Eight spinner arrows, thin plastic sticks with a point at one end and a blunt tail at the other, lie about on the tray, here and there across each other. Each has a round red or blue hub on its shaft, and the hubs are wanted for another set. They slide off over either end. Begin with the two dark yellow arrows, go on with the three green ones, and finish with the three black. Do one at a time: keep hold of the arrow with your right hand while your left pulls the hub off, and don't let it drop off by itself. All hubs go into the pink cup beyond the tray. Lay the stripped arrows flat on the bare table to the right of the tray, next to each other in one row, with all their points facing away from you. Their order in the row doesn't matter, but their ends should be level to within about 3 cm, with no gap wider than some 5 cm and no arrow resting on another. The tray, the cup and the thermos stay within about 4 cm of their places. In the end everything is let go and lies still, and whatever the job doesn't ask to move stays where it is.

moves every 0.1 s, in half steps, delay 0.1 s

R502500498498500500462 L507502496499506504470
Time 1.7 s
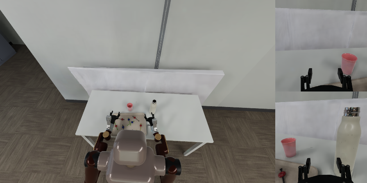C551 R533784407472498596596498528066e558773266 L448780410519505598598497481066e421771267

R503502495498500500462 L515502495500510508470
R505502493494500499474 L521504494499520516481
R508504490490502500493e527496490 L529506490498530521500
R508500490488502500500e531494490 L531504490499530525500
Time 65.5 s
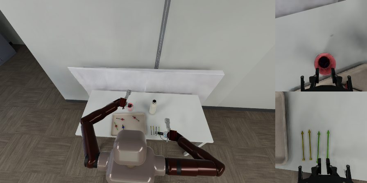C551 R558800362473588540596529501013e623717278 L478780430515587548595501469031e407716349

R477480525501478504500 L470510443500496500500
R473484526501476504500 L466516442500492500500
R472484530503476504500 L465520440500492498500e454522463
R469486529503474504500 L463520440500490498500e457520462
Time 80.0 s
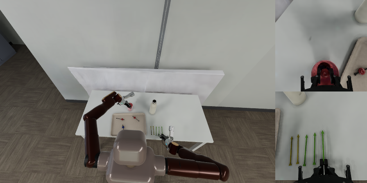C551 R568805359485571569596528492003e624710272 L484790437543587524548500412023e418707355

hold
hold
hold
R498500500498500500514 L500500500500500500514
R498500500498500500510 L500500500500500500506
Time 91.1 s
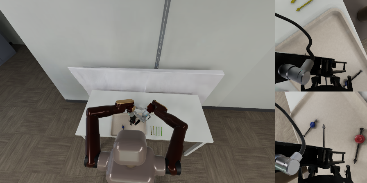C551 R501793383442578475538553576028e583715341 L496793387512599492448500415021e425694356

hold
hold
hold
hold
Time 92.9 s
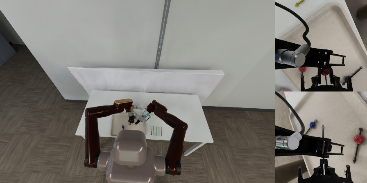C551 R501793383442578475538553576003e583715341 L492793389512599492447500415021e422694356

L442506526
L440506527
L440506527
Re497488505 L444506524
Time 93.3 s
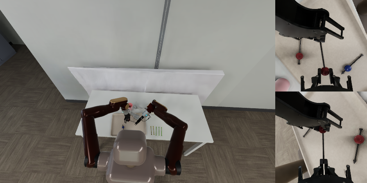C551 R501793383442578475538553576003e583714341 L480794394512599492447500415021e416694354

R521500492500510498498e528490488 L460498533502494498490
R543502489503518495498 L472492542501488496490
R559502478503524495498 L489486545500480492490
R561502469501526496498 L501482545500476490490
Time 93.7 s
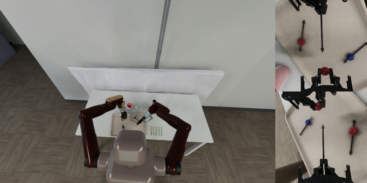C551 R507794382443580482546550573003e590714337 L473793401515599494453501412020e413695353

R557500470500524498498 L506484542500476490490
R555502470502524498498 L508484541500476492490
R561504469501524496498 L510484541500476492490
R561504467502524498498e555484440 L512482540500476490490
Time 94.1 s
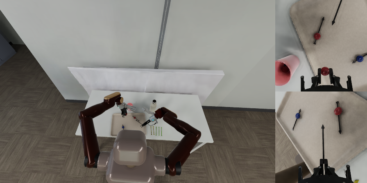C551 R520795377443582494561547564003e604714325 L474790410522598497469504405020e414696353

R561502471502524498498e550480437 L512484540500476490490
R565504470503526493498 L513484542500476490490
R562502473503526495498 L512484540500476490490
R561504467502524498498 L512482540500474490490
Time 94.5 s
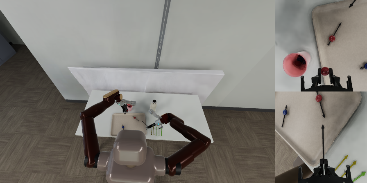C551 R533795372447584507574542553003e615712312 L477786418529596501486505401020e415698354

R563504471501526496498 L512482540500474490490
R561504471501526496498 L512484540500476492490
R561504469502526498498 L510486539500476492490
R563506469501526496498 L512488536500476490490
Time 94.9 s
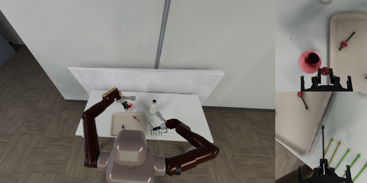C551 R546796368452586518584538539003e621709298 L479782426535594507505505400020e417700355

R563508469499526496498 L509490535500476490490
R561508469501526496498 L511494533500476490490
R565510470501528496498 L511496533500474490490
R553508471502526498498 L510498527498476490490
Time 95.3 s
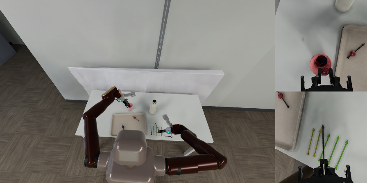C551 R562797362461587530592534522003e624706283 L482780435540590515526504404020e419702355

R548514474501528496498 L509504523498476490490
R538516478501528496498 L506508521500476490490
R530516479500524498498 L505510515500480492490
R515510485498514500498 L501506506499488496490
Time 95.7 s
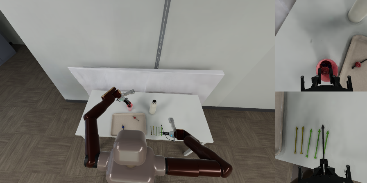C551 R571799359471588538595530505003e624703275 L483781439543588522542502409020e419705355

R510516488500514498498 L502510502499492496490
R509518492502516498498 L500512502499492496490
R505520487500516500498 L498516500499492496490
R506518491500514500498 L500510502500494498490
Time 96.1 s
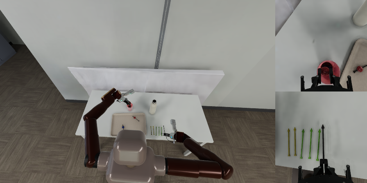C551 R574802358476587542596528496003e624703273 L483782440544587524547501412020e418707355

R502518489498508500498 L500514500
R498518492 L502514500
R497518495 L502516500
R499518496 L500514500
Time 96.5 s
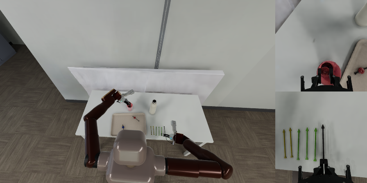C551 R574804357478588543596528493003e624703274 L483784440543587524548500412020e418709355

R499512496 L500510500
R499506496 L500504500
hold
hold
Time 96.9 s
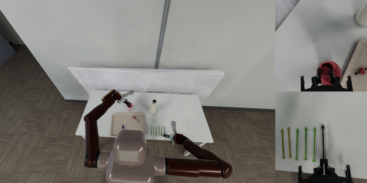C551 R574806357478588543596528493003e624704275 L483786440543587524548500413020e419710355

hold
hold
hold
hold
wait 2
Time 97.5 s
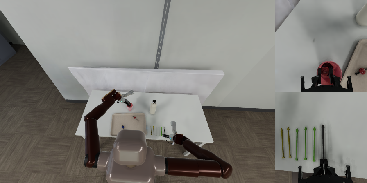C551 R574806357478588542596528493003e624704275 L483786440543587524548500413020e419710355

R500500500500502500514 L500502500500500500514
R500500500500502500510 L500500500500500500508
R500500500500500500507
hold
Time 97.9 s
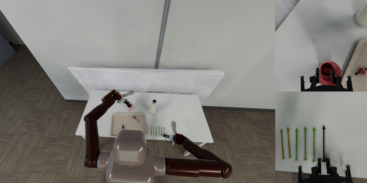C551 R574806357478588543596528492013e624704275 L483786440543587524548500412028e419710355

hold
hold
R498478500 L500474500
R498456502 L500450498
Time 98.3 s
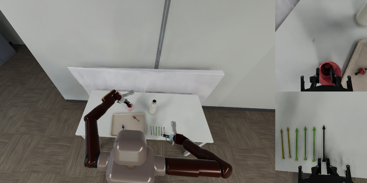C551 R574806357478588542596528492013e624704275 L484785440543587524548500412028e418709355

R478452521498510502500 L513456475502510498500
R458462535497518507500 L526476448500522498500
R459474531499510506500 L524492450500520500500
R461482530497514507500 L521504455500522500500
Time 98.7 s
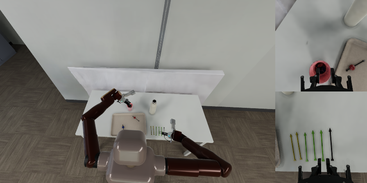C551 R569799360479589541594530484013e624704277 L487779433546587520540500409028e415706354

R454486536494524509500 L523518444500528500500
R456486536496520509500 L520520449500524500500
R458488535495522507500 L521526451500524500500
R453488538494526509500 L524536446500528500500
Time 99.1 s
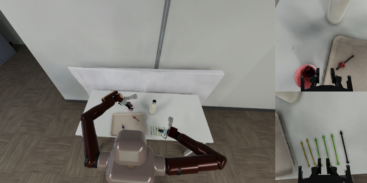C551 R560796366480589540587535465013e623708288 L492782423549586512521501402028e413706353

R454488534496520509500 L521536451498526500500
R457488537493522507500 L517536456498528500500
R449486541492528510500e475584538 L518540458500532502500e515524503
R453490532496520511500 L512534469498522502500e513522502
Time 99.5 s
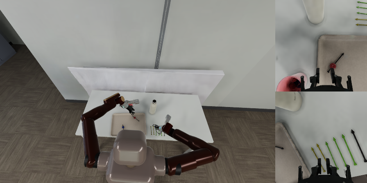C551 R550793374482590539578538449013e620715298 L496790413549587501499501400028e415708354

R452496526493524514500 L515528474498522498500
R450494535490532512500 L512530477500532500500
R457492527494522511500 L504528481498522500500
R466492523494520509500 L502524489500522500500
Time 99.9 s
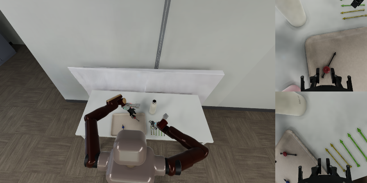C551 R540792380481591538565541436013e613730304 L499795408549586491482500402028e420711355

R468494525490528512500 L500526492500530500500
R471496518494520509500 L501522494500522502500
R478496515494520509500 L496520501500510502500
R479496517492526510500 L498518498500506500500
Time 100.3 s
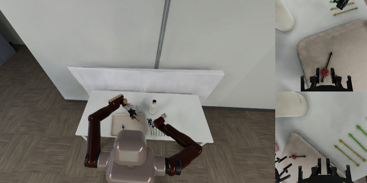C551 R535791383481591536550541424013e607737309 L499799407547587484467501406028e425713356

R480496514494522509500 L500518498498506500500
R484496511493520507500e471532508 L498510498
R488498511493520507500e471534506 L498506500
R486500509494520509500 L496504501
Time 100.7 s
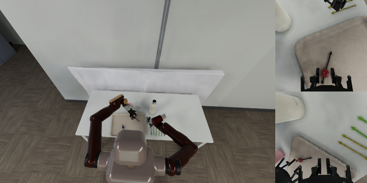C551 R532790386481592535537539416013e603741311 L500801407547586482464500407028e428715356

R493500506495514505500
R493498507497510505500
R492496510497512505500 Le500488502
R492496510498510502500 Le500486502
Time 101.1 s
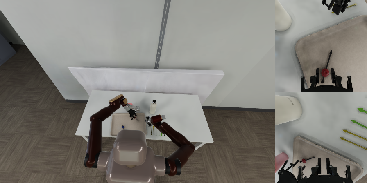C551 R529790387481592533527538411013e599744313 L499801407547586482464500407028e428715356

R495498507 L496498503
R500500502
R502500502
hold
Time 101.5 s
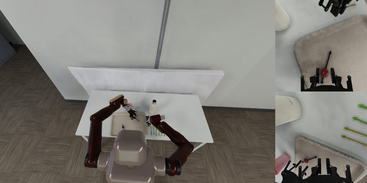C551 R528790388481592534524538410013e598744314 L499801406547587482464500407028e428714357

hold
hold
hold
hold
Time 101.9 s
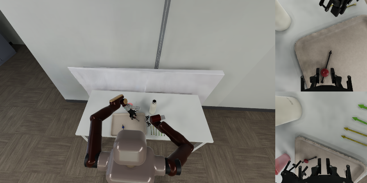C551 R528790388481592534524538410013e598744314 L499801407547587482464500407028e428714357

L500506500500500500508
L498512500500500500508
L498512500500500500505
L498512498
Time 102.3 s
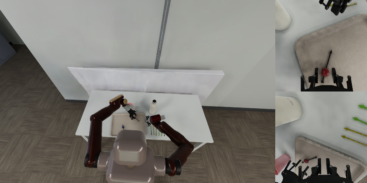C551 R528790388481592534524538411013e598744314 L499802407547586482464500407035e428714357

L498514500
L498512498
L500514498
L500516498
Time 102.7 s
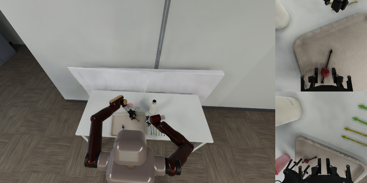C551 R528790388481592534524538410013e598744314 L499804407547586482464500407035e429715357

L500514498
L500508500
L500506500
L500508498
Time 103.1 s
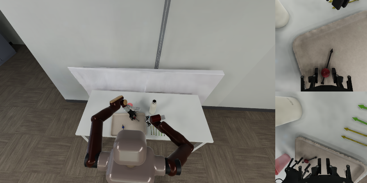C551 R528790388481592534524538410013e598744314 L499805407547586482464500407035e430716356

L500508498
L500508498e505494503
L500508498e505492503
L496504501
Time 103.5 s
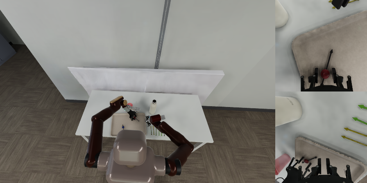C551 R528790388481592534524538410013e598744314 L499806407548586482464500407035e430716356

L500500500
hold
hold
hold
